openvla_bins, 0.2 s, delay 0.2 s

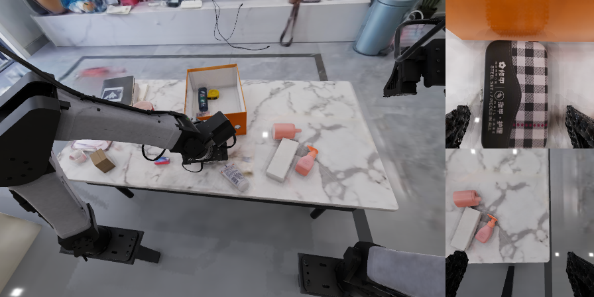R 345 -102 337, 15 14 98, 98 8 -17, 94. L -52 16 646, 5 9 99, 99 -11 -4, 91. Camera 552, -8 -57 -81

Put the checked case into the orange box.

128 128 128 128 128 128 255 128 128 128 128 128 128 250
